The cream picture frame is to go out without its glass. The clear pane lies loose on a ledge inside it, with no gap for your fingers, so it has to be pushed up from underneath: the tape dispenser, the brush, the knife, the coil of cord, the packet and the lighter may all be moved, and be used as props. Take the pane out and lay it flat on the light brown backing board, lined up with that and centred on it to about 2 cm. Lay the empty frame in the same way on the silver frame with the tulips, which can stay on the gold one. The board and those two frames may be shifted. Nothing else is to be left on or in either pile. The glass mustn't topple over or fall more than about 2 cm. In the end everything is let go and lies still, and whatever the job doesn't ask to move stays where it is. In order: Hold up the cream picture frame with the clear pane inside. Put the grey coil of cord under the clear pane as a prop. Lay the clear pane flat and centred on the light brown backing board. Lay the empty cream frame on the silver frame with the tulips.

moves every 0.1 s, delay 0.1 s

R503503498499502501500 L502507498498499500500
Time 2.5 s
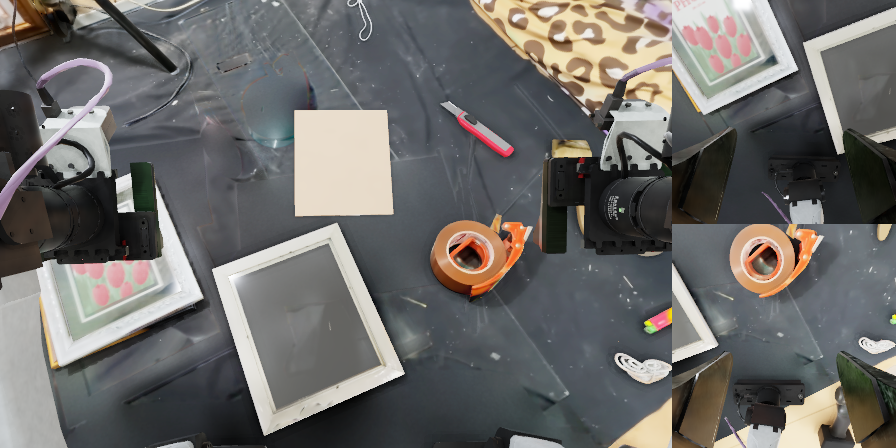C566 R573628303496587549600502504087 L434629303501587549600498501087

R506506497499505501500 L505513496497498499500
R511511494498509502500 L509526492494496499495
R516514491498513503500 L513531490494494498495
R514508492500513503500 L511522491497494499500
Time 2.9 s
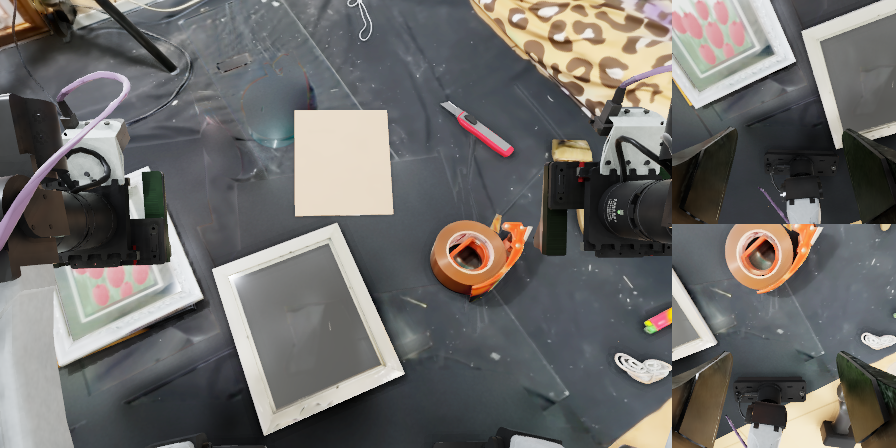C566 R576633302497590543600505497087 L437640300502592539600497503083

R514506491501514503500 L511521491498492499493
R514505490503515503500 L512524492498492499493
R517508487502517503500 L514532488496491499500
R513504490502514503500 L510523492497492499500
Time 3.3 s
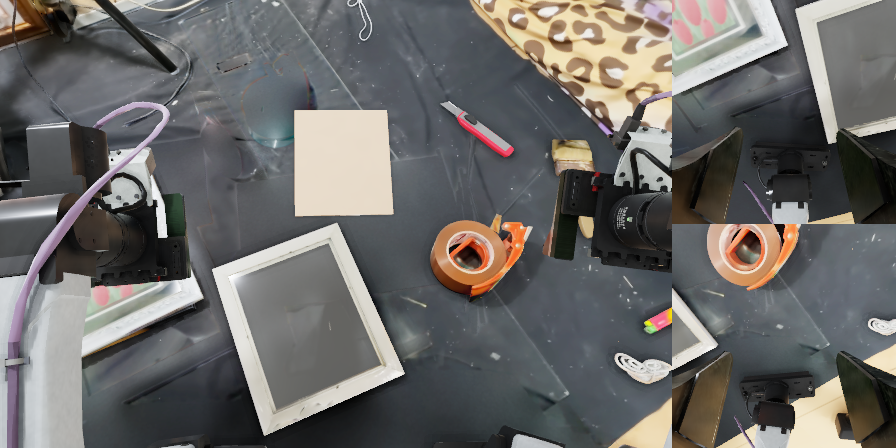C566 R581638299500591541599507485087 L441649297501595533600496508077

R512504491502514503500 L510523493498491499494
R513506491502515503500 L511525493497491499494
R515510488501517503500 L514533489495491499500
R511505491502514502500 L511524492496492499500
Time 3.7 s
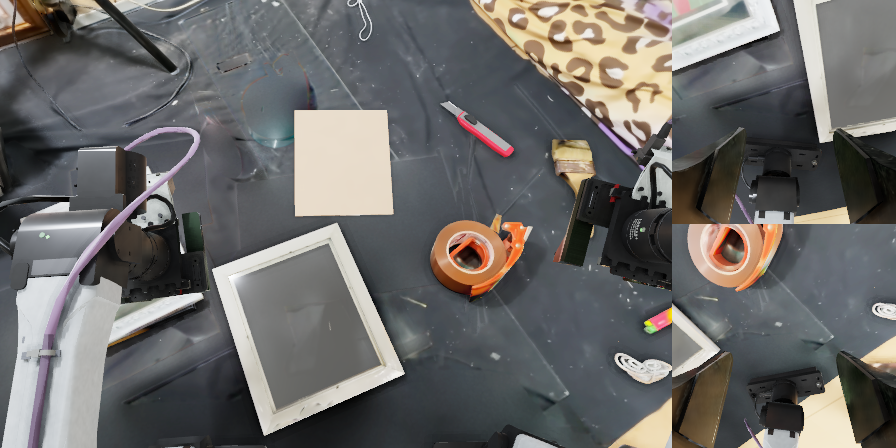C566 R585642296502592538595510471087 L444660294500597525599496515071

R512504491502514502500 L511524492497492499494
R514505490501515502500 L512527492496491499494
R517509488500517503500 L514535488494491498500
R512506490501514502500 L511526490495492498500
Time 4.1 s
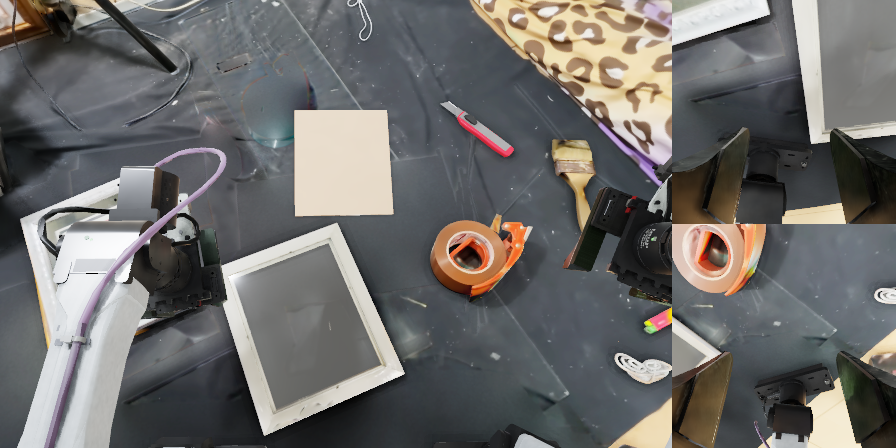C566 R590646293504593536590512459087 L448670290500598517598496521066

R512507490501514502495 L511526492495492499494
R513509490500516502495 L513530492494492498493
R517511488500518503500 L516539488491492498500
R512507491500514502500 L512530490493493498500
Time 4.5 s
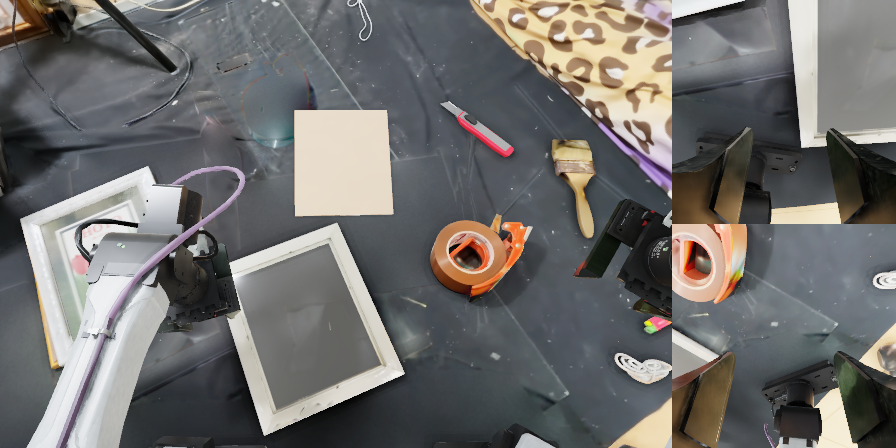C566 R594651290506594532582514445083 L452681287500600510596497528060

R516511489499517503500 L513530491493492498495
R520516487498520504500 L515531491493492498495
R517515488498518504500 L513526491493494498500
R519519488497519504500 L510521491493494498500
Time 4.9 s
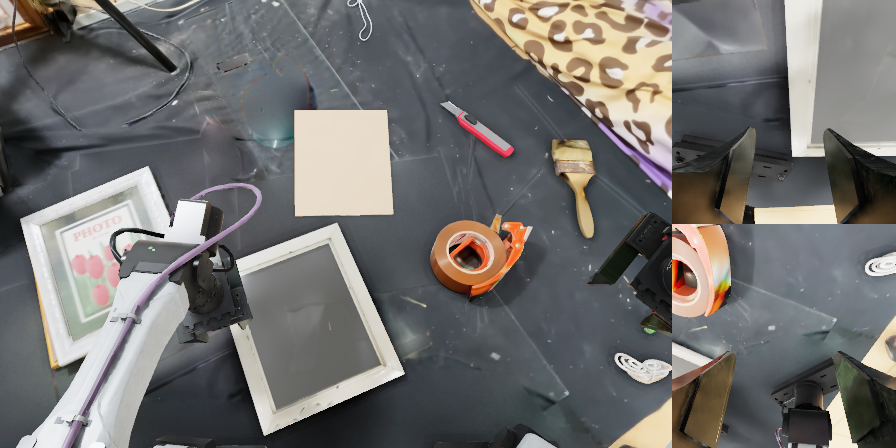C566 R599655286508595530572515433083 L455690285500600504594499533056

R521522489496521505500 L509515494496495498500
R527528485495525507500 L508511493496496498500
R530530483494528507500 L507507492496498498500
R529530483494528507495 L506502493497498498500
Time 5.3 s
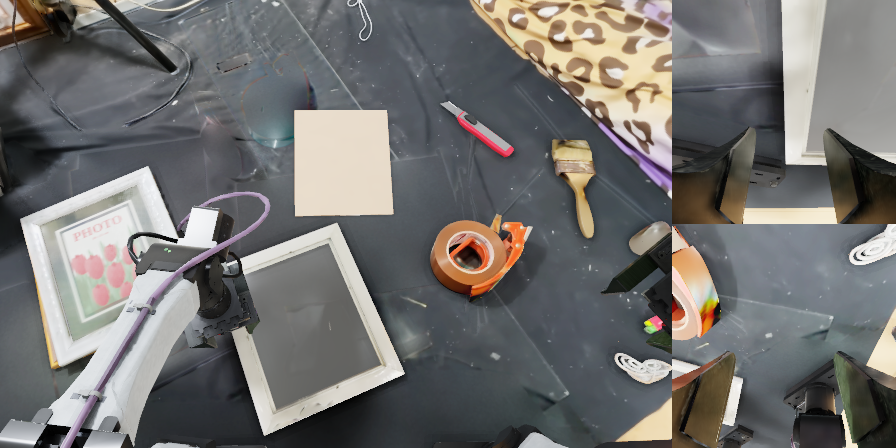C566 R607664282507597523553516416082 L456693285500600504593499537056

R529529483494527506495 L505501493496499498500
R528530482493527506500 L505501491496499498500
R528530482493528506500 L505501491496499498500
R528530481493528507500 L504501491496499498500
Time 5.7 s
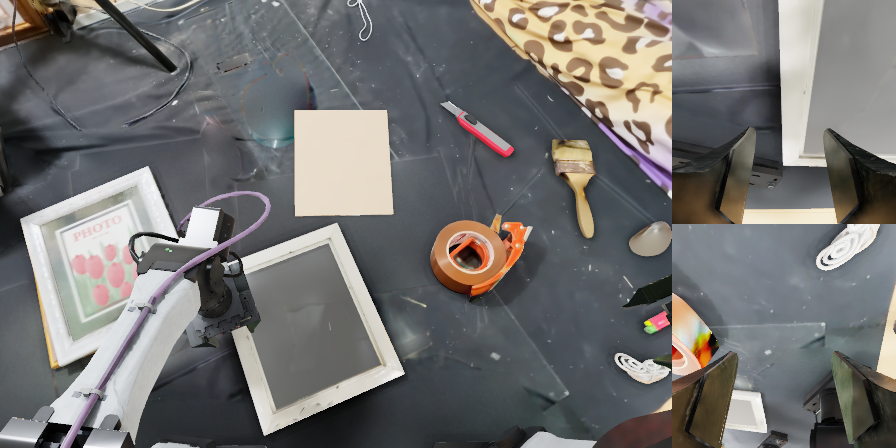C566 R615672278506598517531514406078 L456693285501600504593498537056

R527529481493528507500 L502501492496500499500
R518521486494521505500 L500501493497500499500
R516517488495518504500 L500500494
R514513490496517503500 L499500495
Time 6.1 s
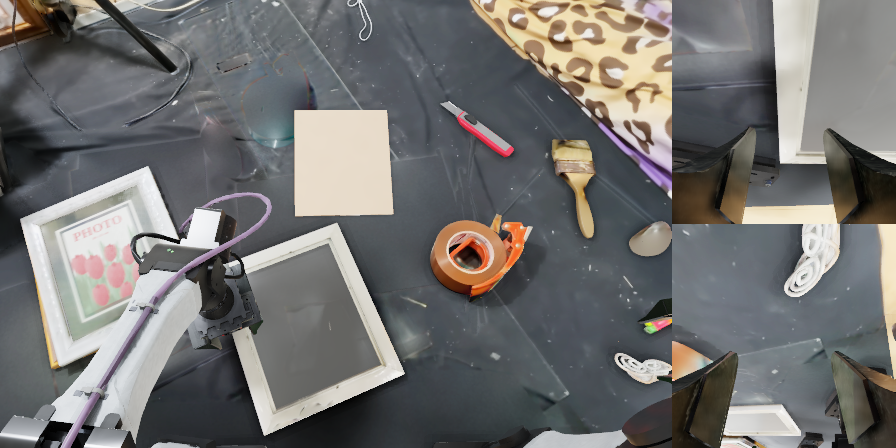C566 R622681274503599510508510401078 L457694284502600502593497538056

R516513488495517504500 L499499497
R514510490496514503500 L499499498
R512507492496512502500
R511503494497511501500
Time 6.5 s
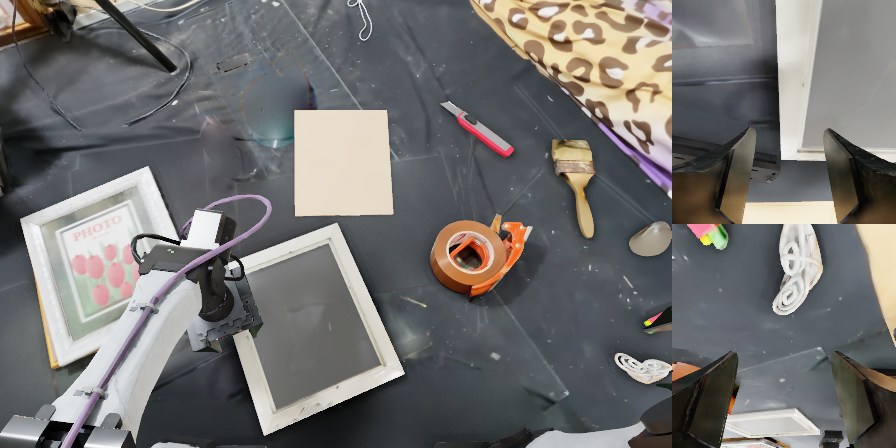C566 R625685272501600507497507400078 L457693283502600501593498538056

R511503493497510501500
R510503493497510502500
R509504493496509502500
R509503493496509502500
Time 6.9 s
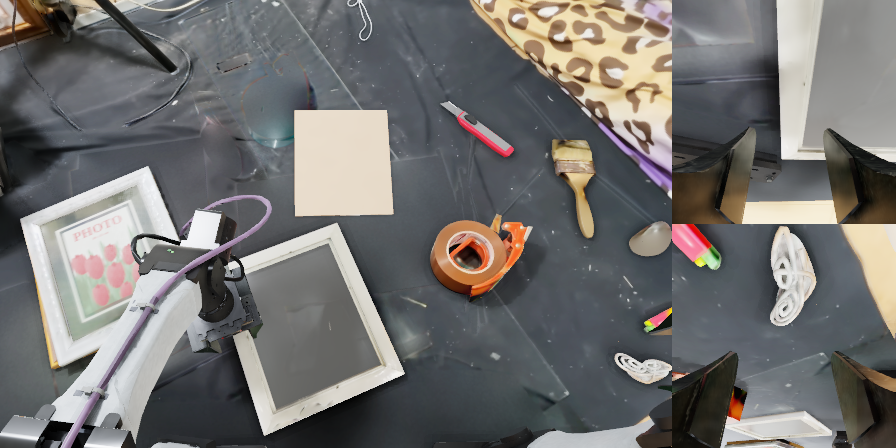C566 R628687271500600506490506401078 L457693283502600501593498538056

R508503493496508502500
R506501494497507501500
R504500495497505501500
R503498496498504501500
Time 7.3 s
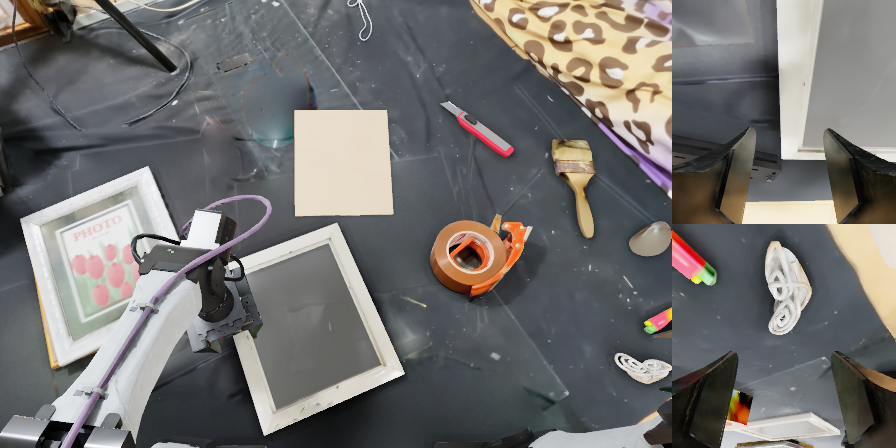C566 R629688271500600505485505401078 L457693283502600501593498538056

R502498496498504501500
R502498496498503501500
R502498496498503501500
R501498496498503501500
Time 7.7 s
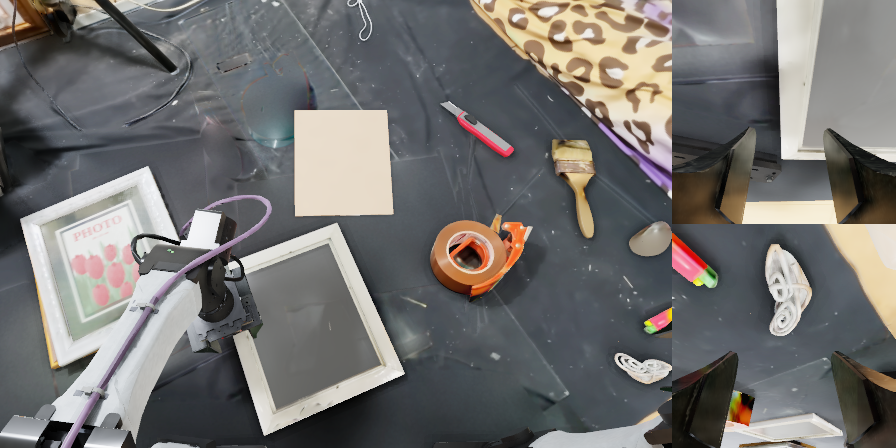C566 R630688271501600505484505401078 L457693283502600501593498538056

R498499496498502502500
R496500496498501502500
R495500497498500503500
R495500498
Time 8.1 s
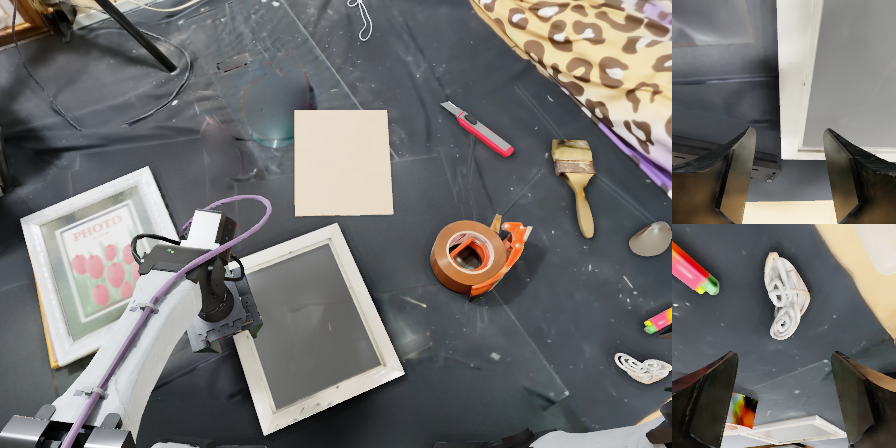C566 R631688270501600504482504402078 L457693283502600501593498538056

R496499498
R497499499
R498499500
hold
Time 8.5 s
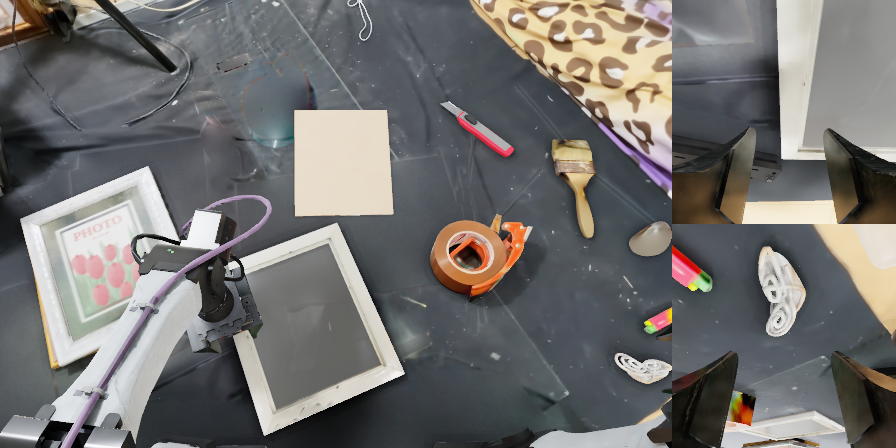C566 R630688269499600503482502402078 L457693283502600501593498538056

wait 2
R501504500 L500504501
R501508500 L500508501
R501518500 L501517501
R501527500 L501526501
R501537499 L501532502
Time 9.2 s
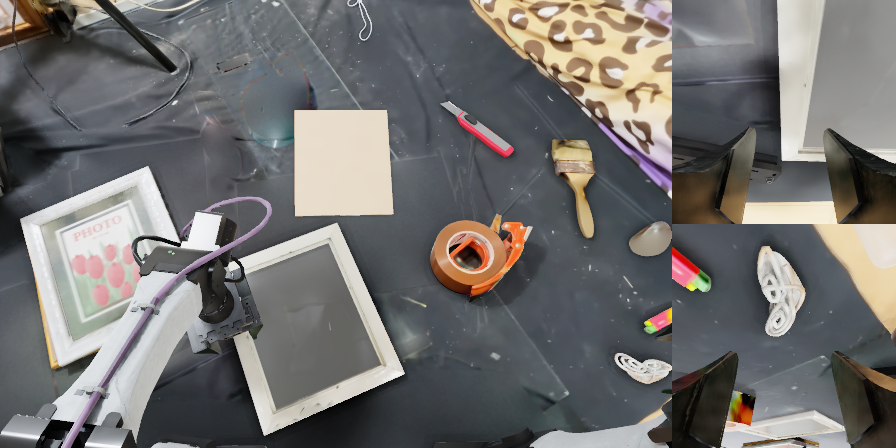C566 R629690269498600502482502402078 L457696282502600500593498538056

R503542499 L502535505
R505538500502499497500 L502530507
R507534501502499496500 L503525508503501500500
R508525502502499496500 L503518508503501500500
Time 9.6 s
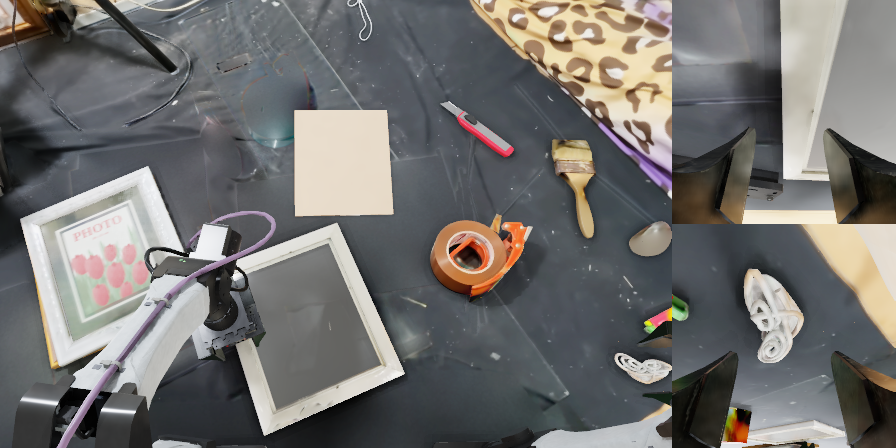C566 R628700268496600501482501402078 L457704281502600498593499538056

R507519502502498496500 L502514507
R505514501502498497500 L501510505
R502511500501498497500 L501508503
R501510500 L501508502501500500485
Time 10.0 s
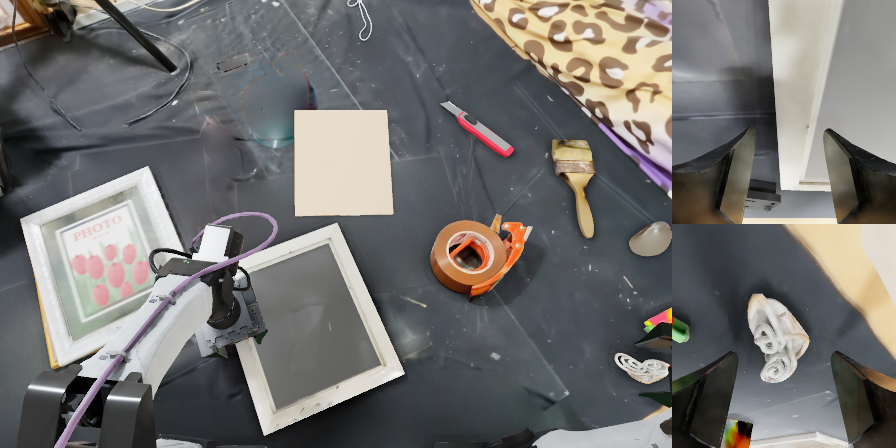C566 R630703269498600502482502402078 L457705282502600500593498537056

R500509499 L501508502501500500485
R500508500 L501508501501500501491
R500508499 L499507500
R500506500 L499507499
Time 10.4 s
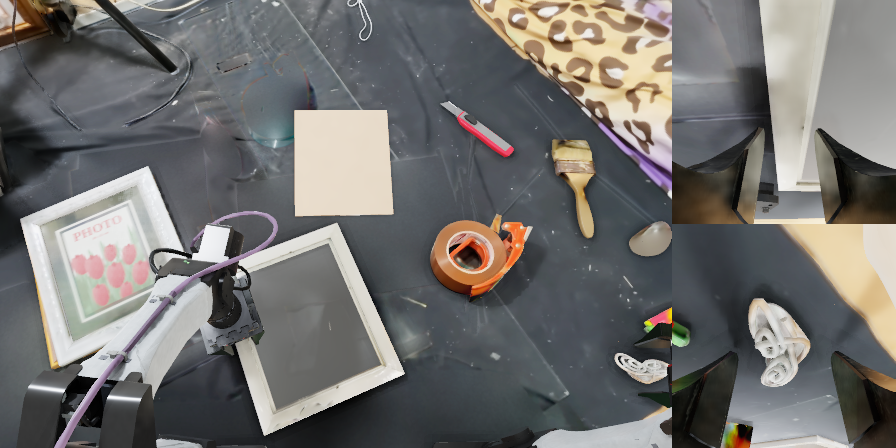C566 R630704269499600502482502402078 L458706283503600501593497537041

R501504500 L499507499
R501502500501499500460 L499507499499500501469
R500501500500499500460 L499507498499500501469
R499501500500500501470 L495506498499500503480
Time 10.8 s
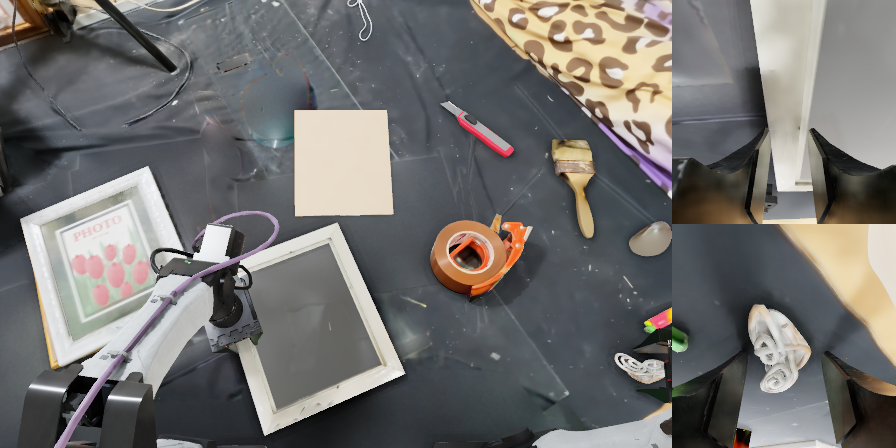C566 R630705269500600503483503401041 L458706283504600501593496536024

R499501500500500501492 L497506498499499502487
R499500500500500501492 L497506498499499502487
R499500500500500501492 L497506498499499502487
R499500500500500501460 L497506498
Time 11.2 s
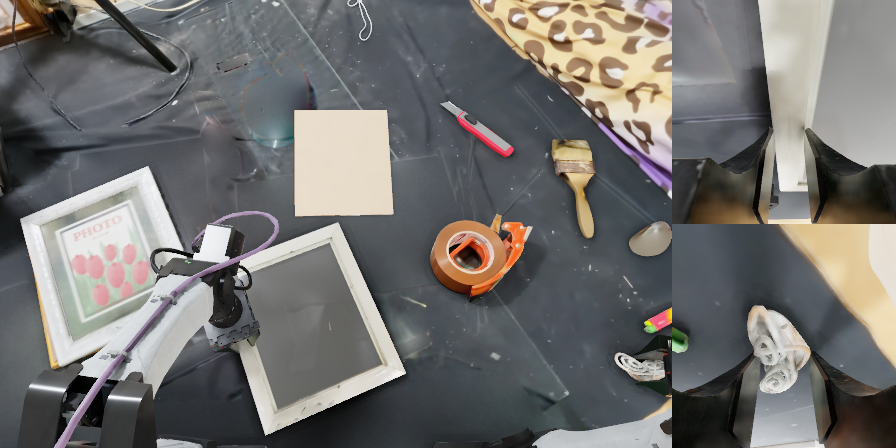C566 R630705269500600503483503401040 L458706283504600501593496536024

L497506498
L497506498
L497506498
L497506498
L497504498
L497503498
R499496500 L497496498
R499492500 L497489498
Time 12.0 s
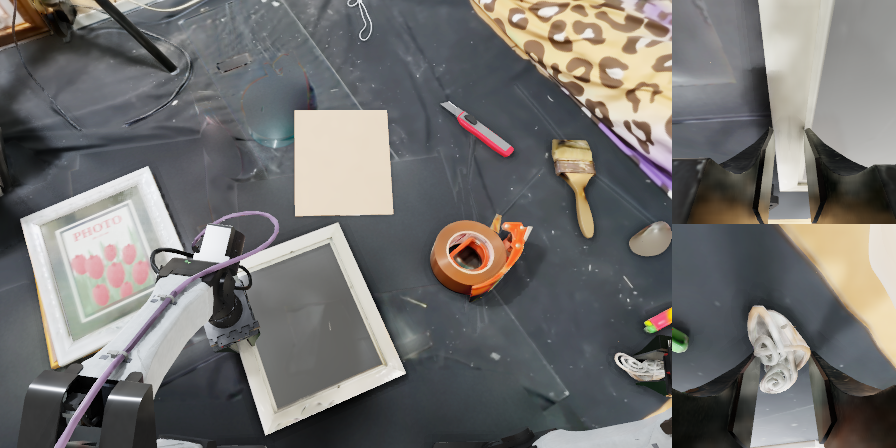C566 R630705269500600503483503401040 L458706283504600501593496536024

R499481500 L497477499
R499471500 L497465499
R500462500 L497458499
R500456500 L499455499
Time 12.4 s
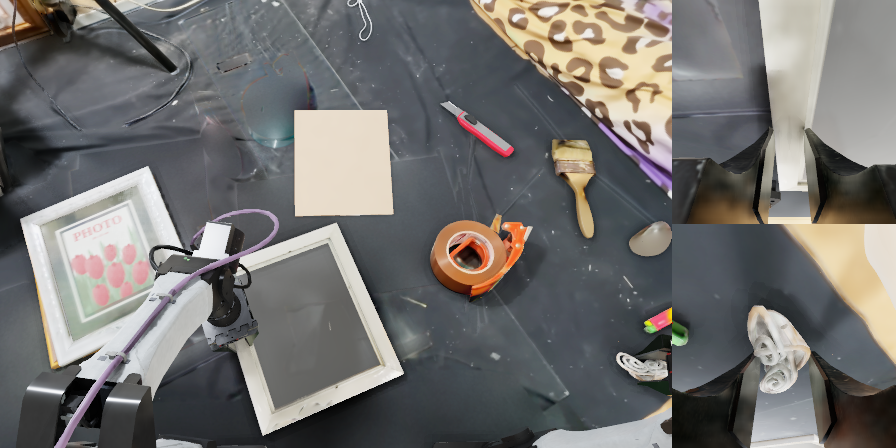C566 R630701269497600502483501401040 L456701283499600499593501536024

R499459500 L503462500
R499463500502501497490 L505469501502500497490
R499466500502501496490 L506474501502499496490
R499469500502501496490 L506477502503499496490
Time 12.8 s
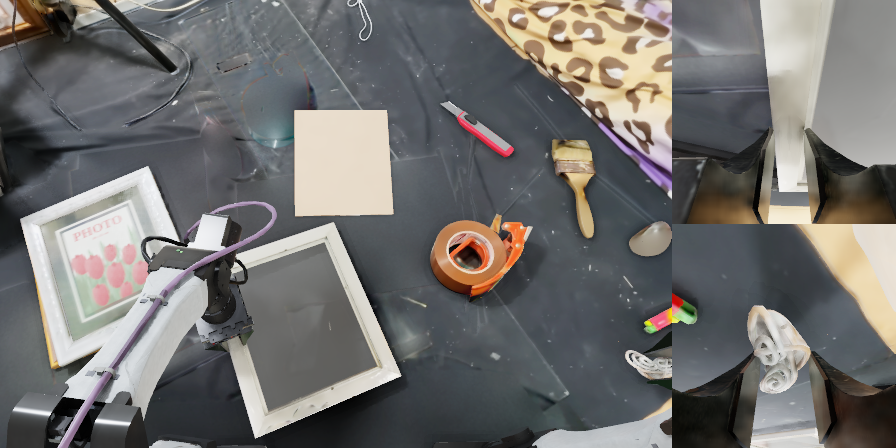C566 R630697269495600501483500401040 L456697282498600497593503536024

R501472501502501495490 L507478505504499496490
R502474501503501495490 L507478507505499496490
R503476502503501495490 L507479507505499496490
R503476502503501494490 L507479507505499495490
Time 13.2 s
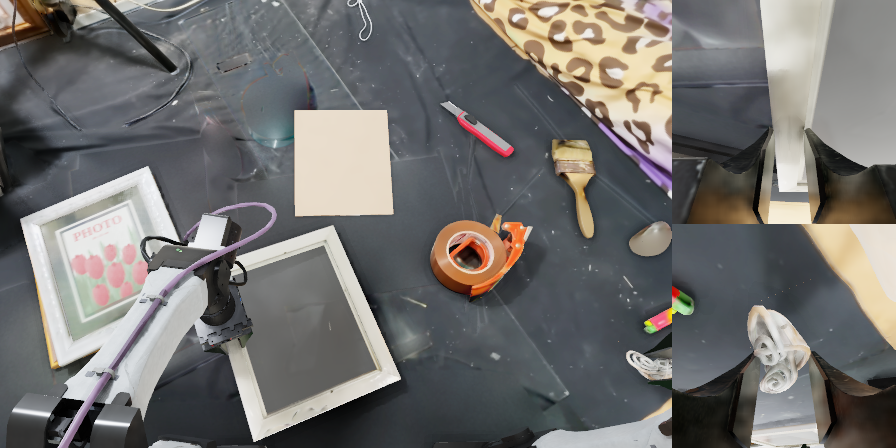C566 R629695268494600500483499401040 L456697281498600496593504536024

R504476502503500494490 L507479507505499495490
R503477502503500494490 L507482506505499495490
R503479502503500495490 L507490503502500496490
R503485502502500496490 L505497499500500497490
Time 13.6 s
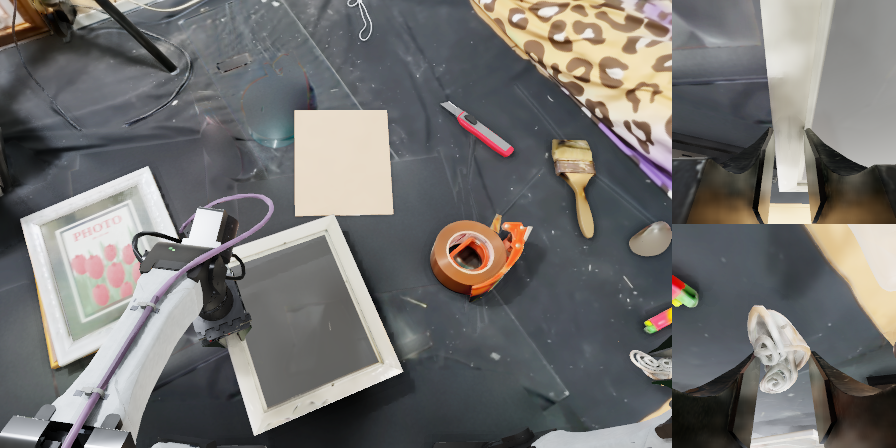C566 R630691269498600502483502401040 L456692284500600502593500536024

R501494501 L503501498
L502501500
R499502500 L502501501
L501501501
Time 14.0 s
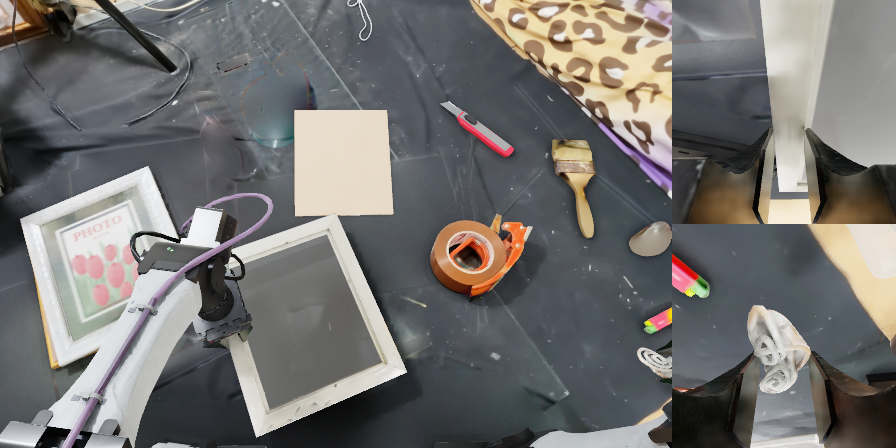C566 R630689269500600503483503401040 L457692283501600501593499537024

hold
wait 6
R492501501500498500490 L493501504
R486501503500496500490 L486501506500502500490
R473500506500491500490 L473501512500505500490
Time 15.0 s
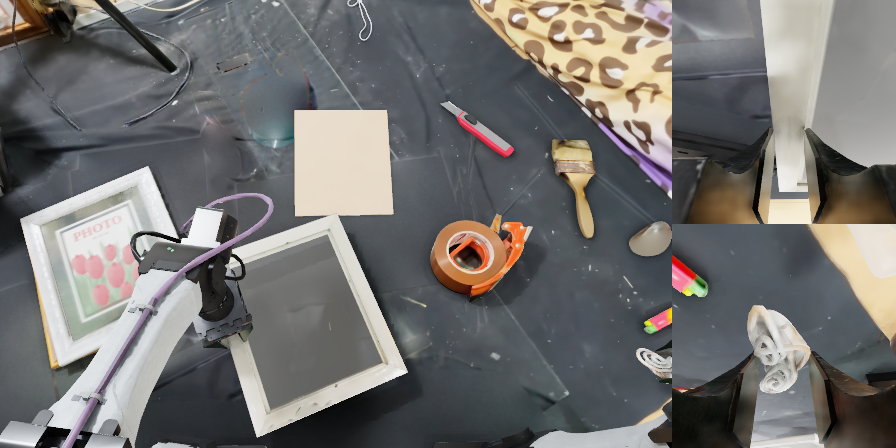C566 R628690268498600502483502401040 L457692283502600501593498537024

R466497510501486498490 L462501517500507500490
R472496511501487498490 L467501516500508500490
R473496511502486497490 L466500516500511500490
R472498511502486497490 L463500516500513500490
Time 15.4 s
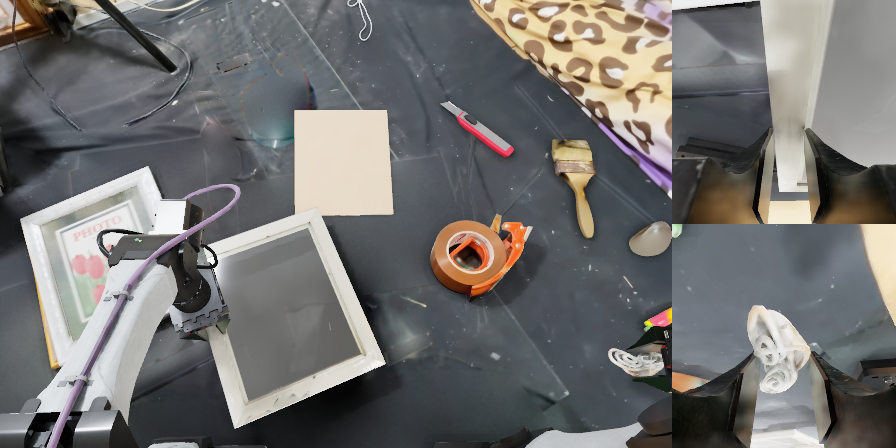C566 R618689270497600502496501400040 L447691287502600501594498535024

R462499510501484498490 L457501518500513500490
R472498511502486497490 L464501513499510500490
R474498511502487497490 L465502513499512500490
R471500510502486497490 L463501513499513500490
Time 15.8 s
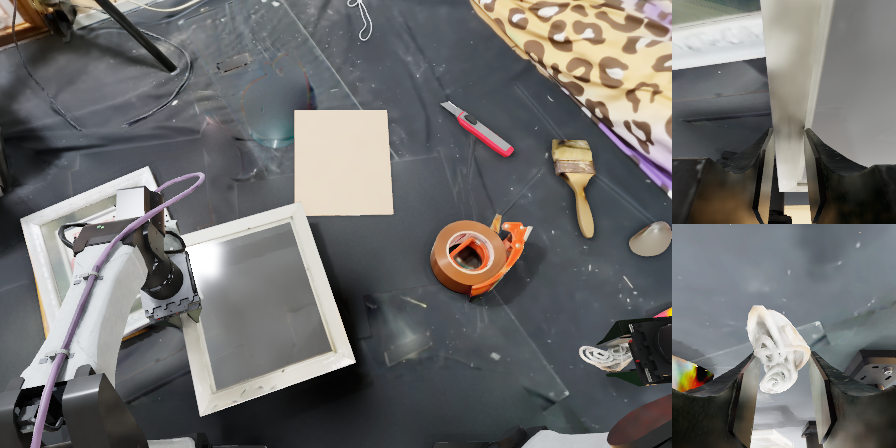C566 R606688272497600501511502401040 L436691292502600502596497529024

R464500511502485498490 L457502514498513500490
R472500511502487498490 L464502509498510500490
R473499511502488498490 L465502508497511500490
R469500510501488499490 L465502508497512500490
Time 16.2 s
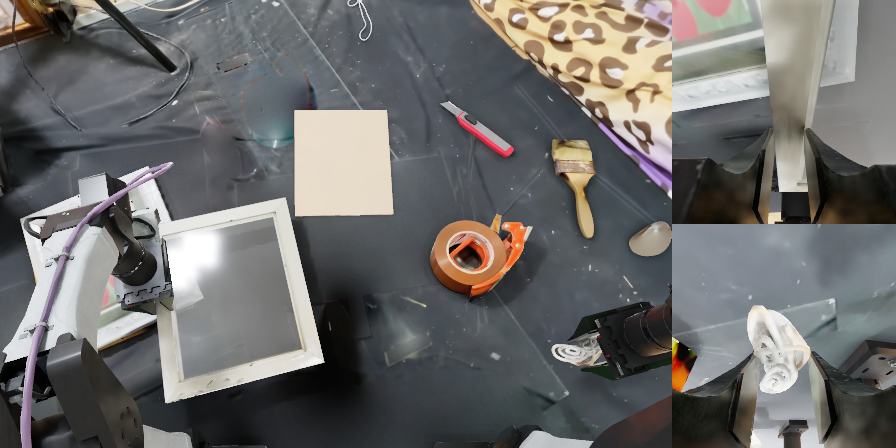C566 R596687274497600501526502403040 L424691297502600503598497522024

R460500510501485499490 L460502510496512500490
R470499509501490499490 L467502503495509499490
R469499508501491499490 L473503499495509499490
R465500508500491500490 L478503495494509499490
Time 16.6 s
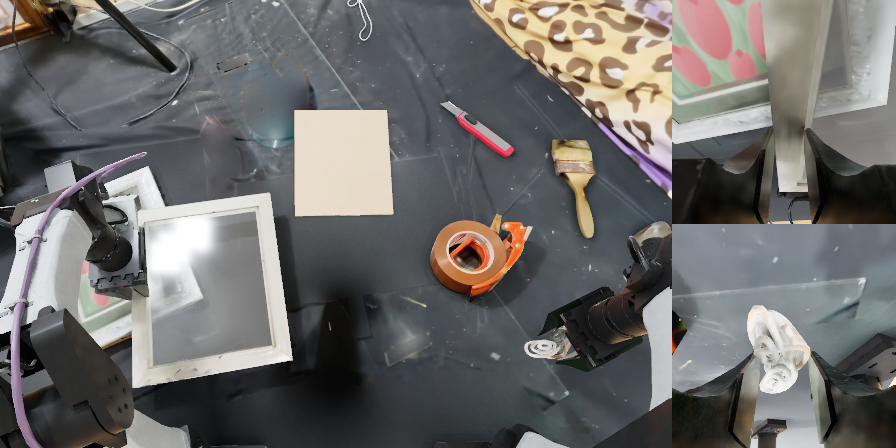C566 R584687278498600502544503410040 L413691304501600505599499514024

R457500507500489500490 L476503496493508498490
R467500506500492500490 L481503494493506498490
R468499504499493500490 L486503492493505498490
R464500505499492501490 L492504488493505498490
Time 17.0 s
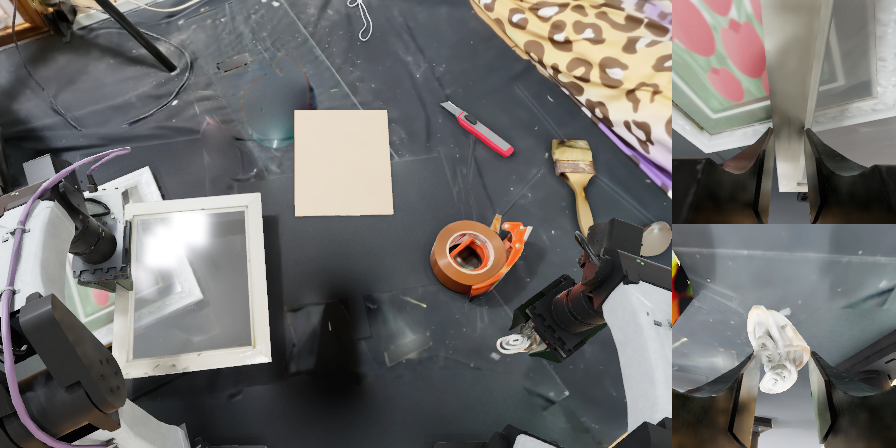C566 R574686280498600503555504417040 L407691306500600506600499510024

R456500505498489501490 L493504489492504497490
R466500503499493501490 L494504488492503497490
R468500503499494500490 L495504488492502497490
R465500504499493500490 L498504486493502497490
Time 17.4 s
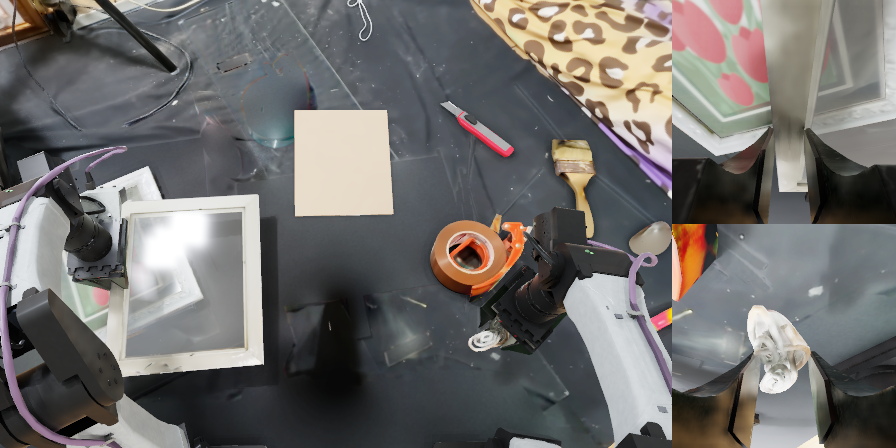C566 R563686282497600502567504426040 L405691307500600506600499508024

R458500507499490500490 L499504486493502497490
R468500506499493500490 L500504486493501497490
R469501510499494500490 L500504486493501497490
R465502512499492500490 L500503487493501498490
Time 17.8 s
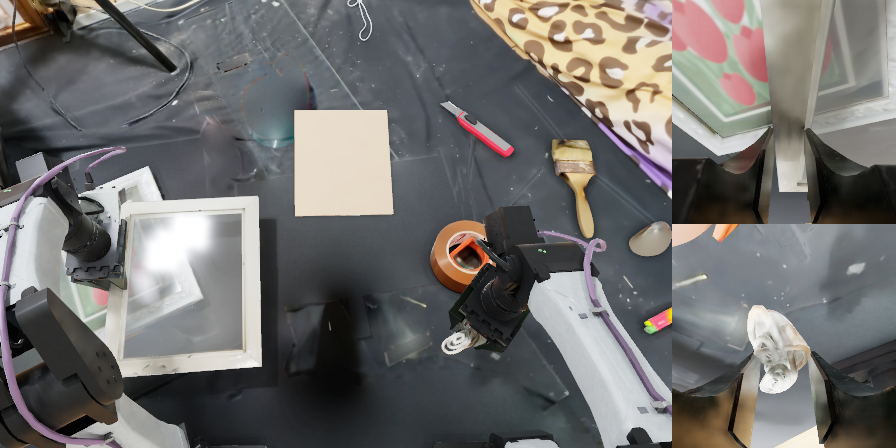C566 R551686283497600502576504436040 L405691306501600504600498507024

R457503515499489500490 L500502490495501499490
R466503513500492500490 L500500494497501500490
R467503515500493500490 L500499497
R463504516501492500490
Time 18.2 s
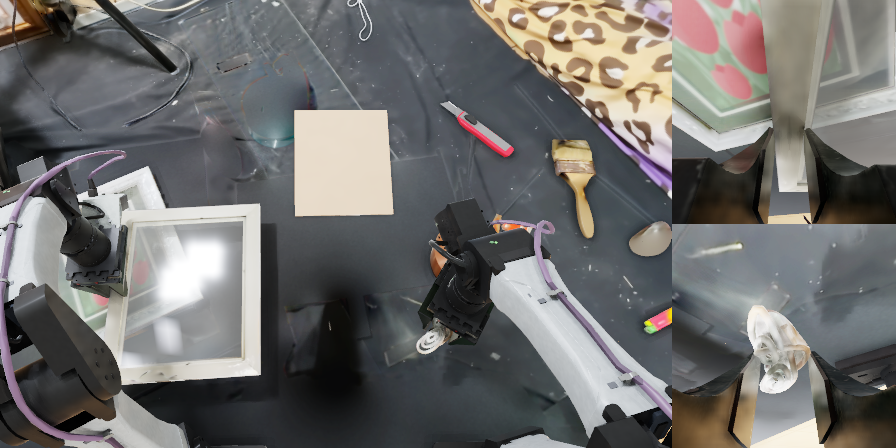C566 R541687284497600499585502447040 L406691304503600500600497506024

R455505519501489500490
R464505515501492500490
R464506516502492500490
R462506517502491501490
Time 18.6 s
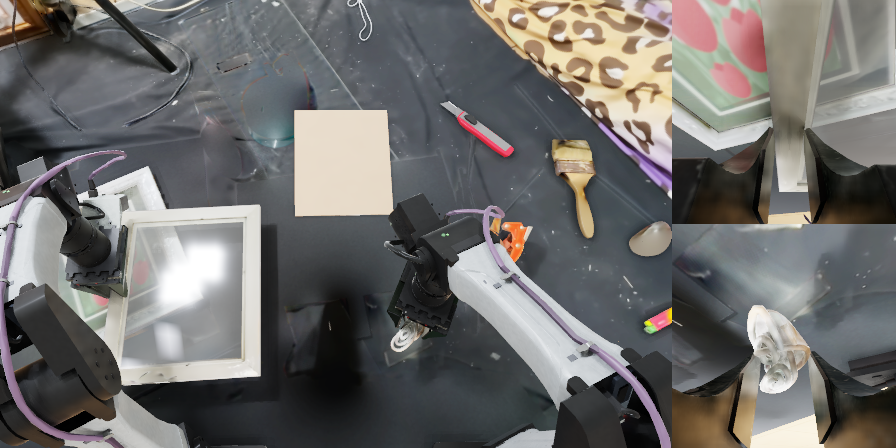C566 R529687287498600498592501461040 L405691303503600499600497506024

R454507519502489501490
R462507516502491501490
R462507515502491501490
R460507516501489501490
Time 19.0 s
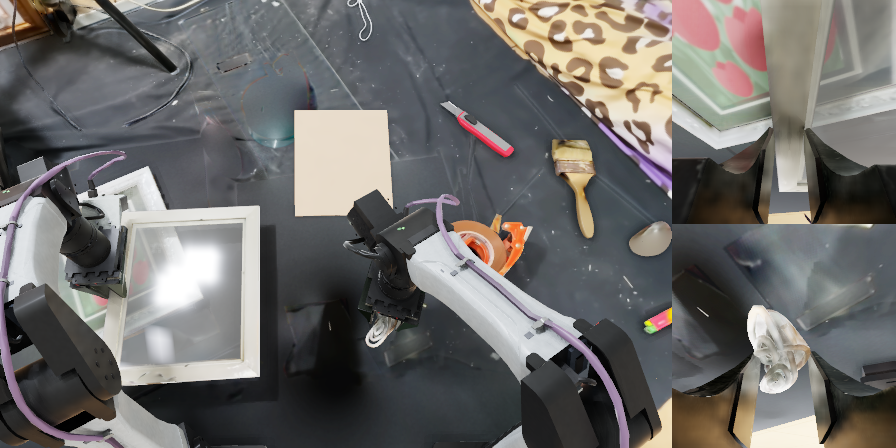C566 R517688290497600499596502473040 L405691303502600499600498506024

R452508517501487501490
R462509511500489500490
R465511508499488499490
R465512508499487499490
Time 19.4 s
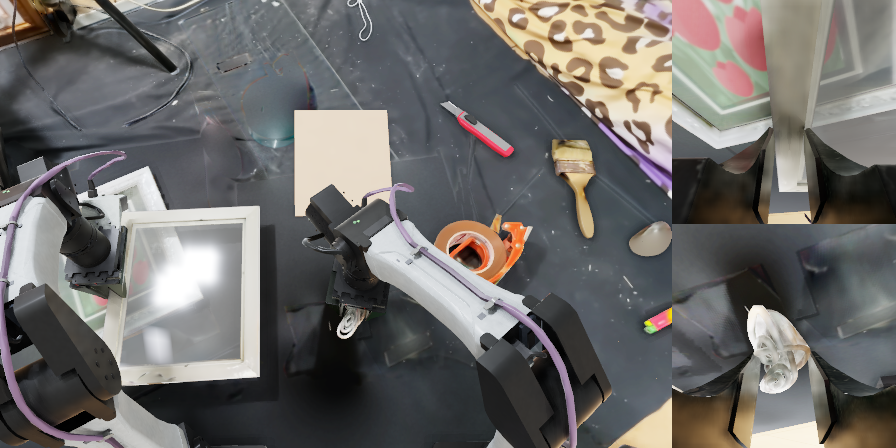C566 R506689293496600500598504483040 L405691303502600499600498506024

R462513509499485499490
R464520505498485498490
R468525503498486497490
R479532502498490497490
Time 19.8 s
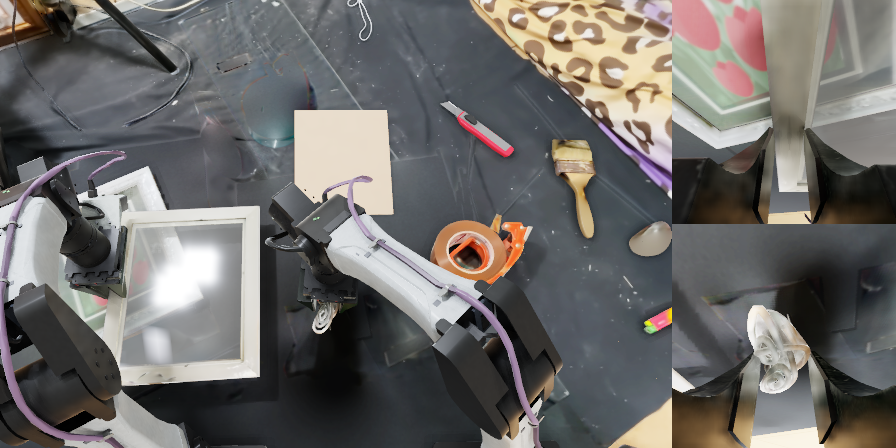C566 R494692297495600501600505497040 L405691303502600499600498506024

R487536501498493498490
R493535502499496499490
R494534504
R495531502
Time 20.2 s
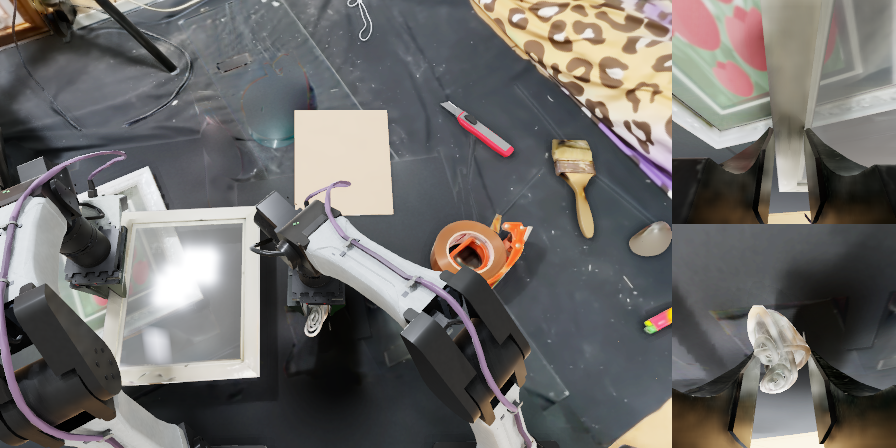C566 R492699297497600499600503501040 L405691303502600499600498506024

R496528502
R496522502
R496519501
R497518500
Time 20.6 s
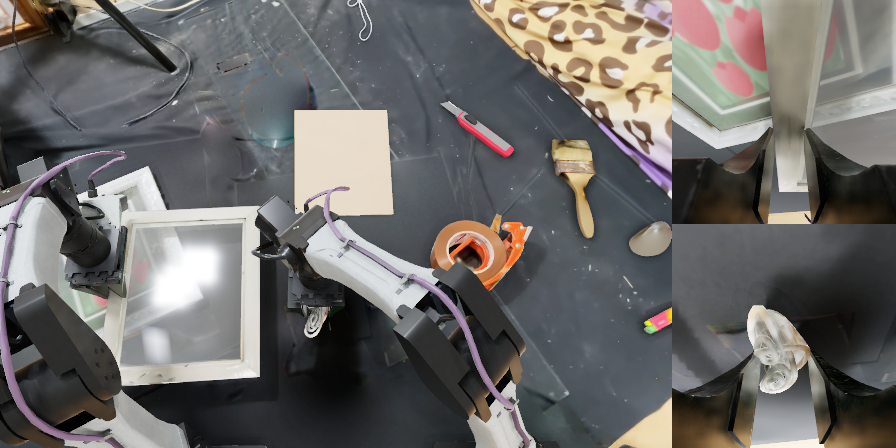C566 R492701297496600499600504501040 L405691303502600499600498506024

R498517500
R498517500
R498517500
R498515499
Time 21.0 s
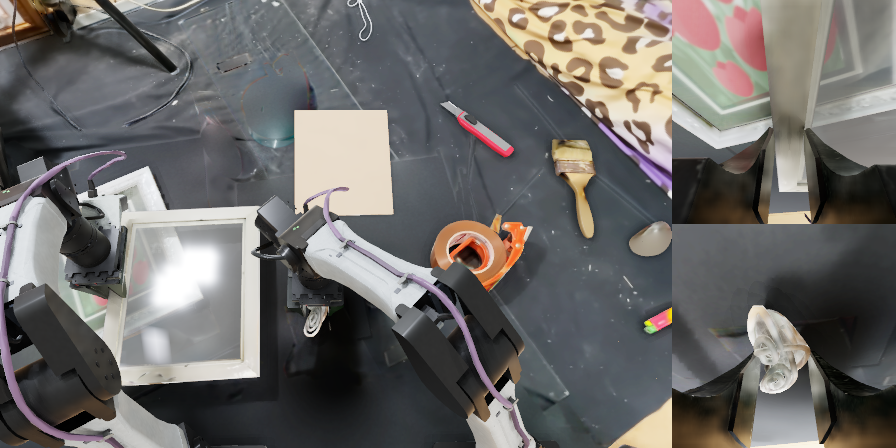C566 R492703298497600499600503502040 L405691303502600499600498506024

R499508499499499499523
R498500499500499500523
R498493500500499500521
R498485500
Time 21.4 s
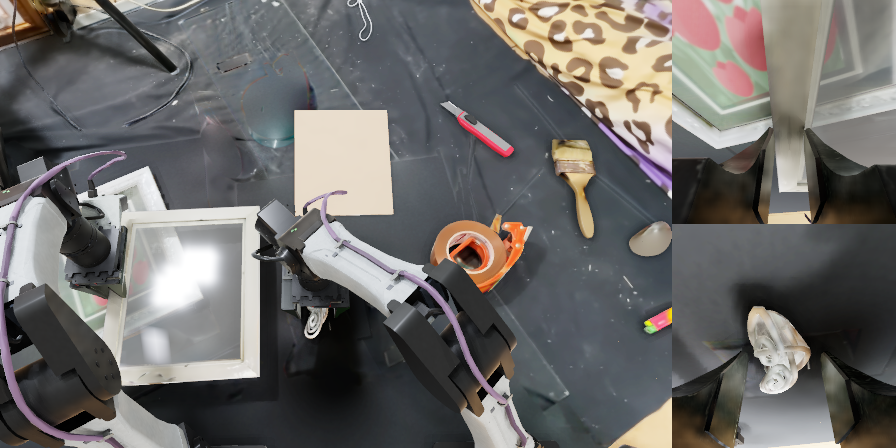C566 R492705297497600498600503502062 L405691303502600499600498506024

R500474500501500502500
R502463501502501503500
R506457501505501508500
R509449503508502512500
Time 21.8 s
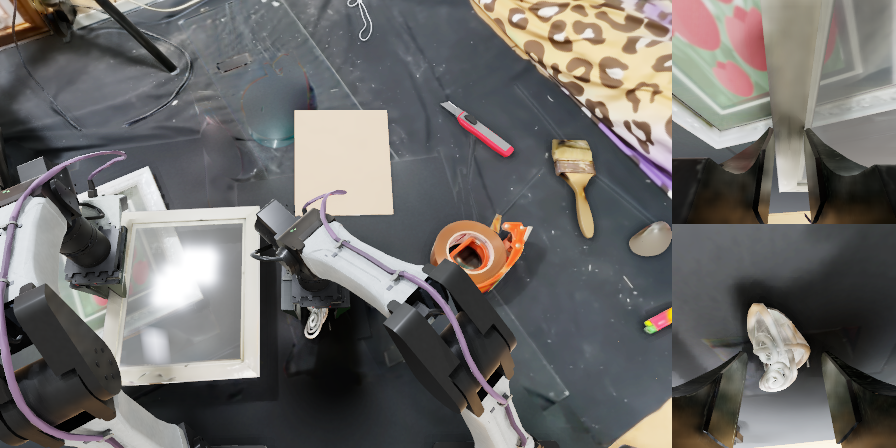C566 R492704297497600498600503503062 L405691303502600499600498506024

R514450503512503518500 L502500500
R515458508514504523500 L504501499
R515467511516505526500 L514501498
R510471515517504528500 L524502495
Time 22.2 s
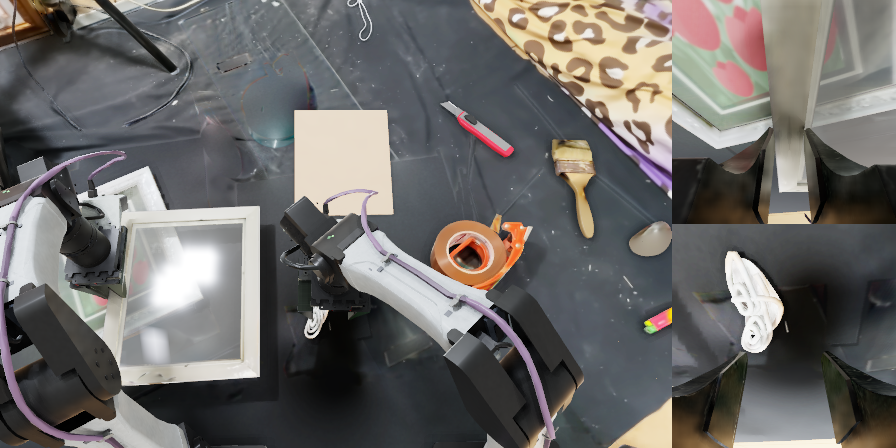C566 R502695294481598507598519499062 L406692303502600499600498506024

R504471516518503528495 L538503493
R499469519519502527495 L546501491501500500490
R497469519518501525500 L544499493
R497470518517501524500 L542499494503498501490
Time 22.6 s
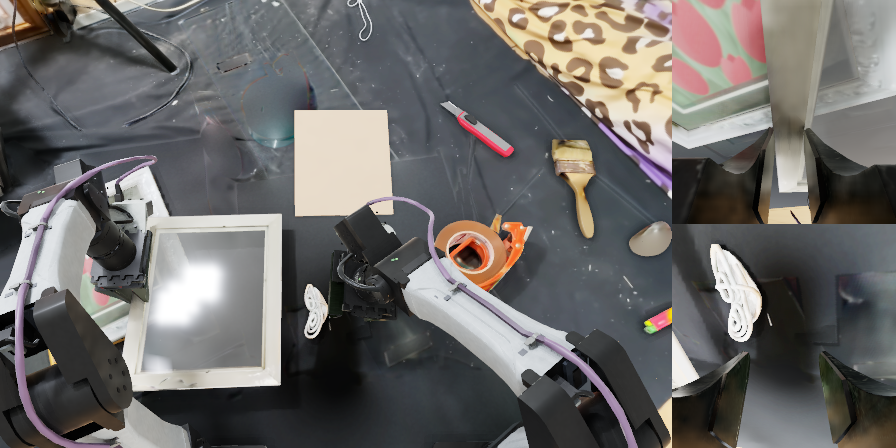C566 R506693294465592517593536498058 L418692301503600496600497502024

R499470517517501523500 L542501494503497501490
R500470516517501522500 L544503494503497500490
R497470516515500518500 L534503495503497500490
R497469516516500519500 L534503495503497500490
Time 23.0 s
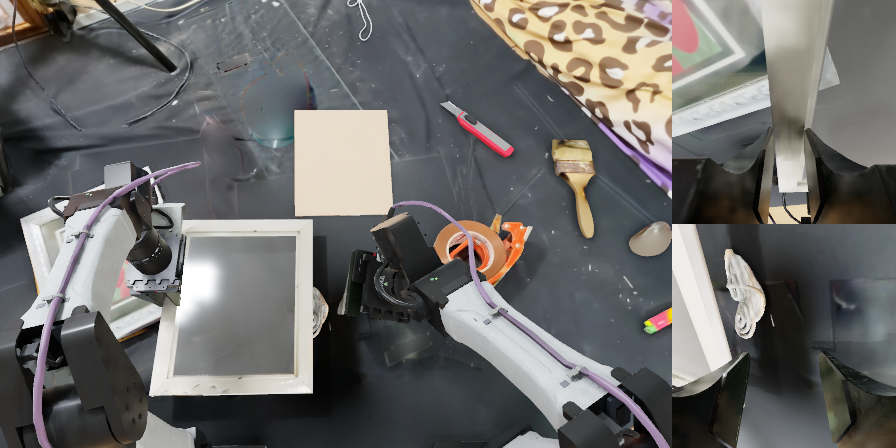C566 R510691295452584525587550498058 L432692299502600496600498501024

R499469515516501520500 L537504496504496500490
R504469513517502521500 L543505495504497500490
R500469514515501517500 L533504496504498500490
R500465516518500520500 L531508496503497500490
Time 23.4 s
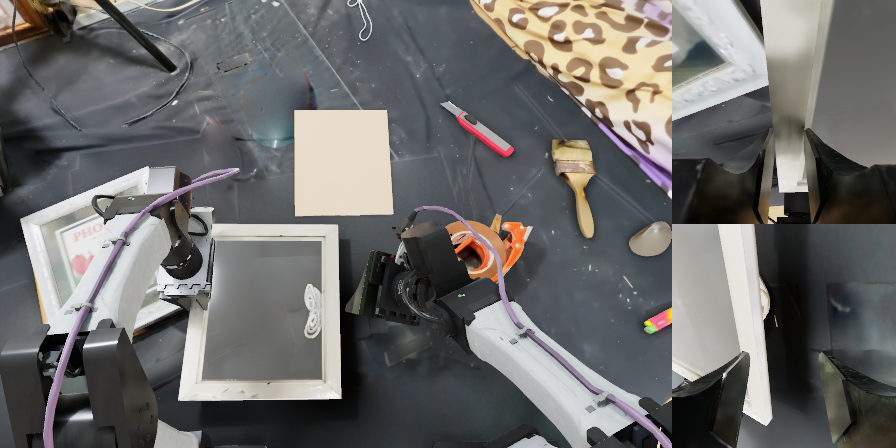C566 R513690295443575533579561498058 L444693297502600496600498499024

R504464516520501524500 L532513497504496499490
R504467513518501520500 L525512498504496499490
R505463514519500522494 L522516499504497499490
R504458516522500524494 L516520502504497499490
